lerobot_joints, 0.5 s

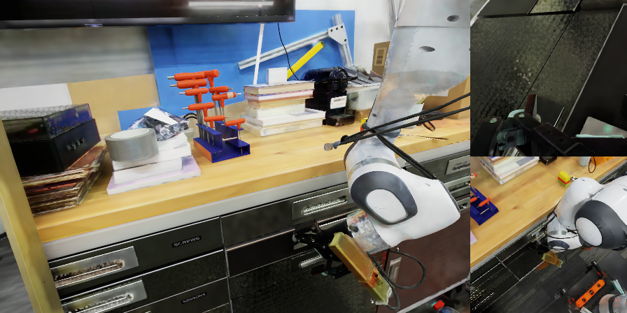R joints -1 35 5 -133 129 142 -82, 505 131 111, 48 56 -68, 46 50 74, 88. Camera 98 383 576, 91 -23 -34, -27 -96 -8
{"j1.pos": -0.9, "j2.pos": 35.5, "j3.pos": 5.4, "j4.pos": -133.3, "j5.pos": 128.8, "j6.pos": 141.8, "j7.pos": -81.6, "grip.pos": 99}

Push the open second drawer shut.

{"j1.pos": -1.0, "j2.pos": 36.6, "j3.pos": 5.4, "j4.pos": -129.8, "j5.pos": 128.8, "j6.pos": 142.0, "j7.pos": -80.4, "grip.pos": 100}
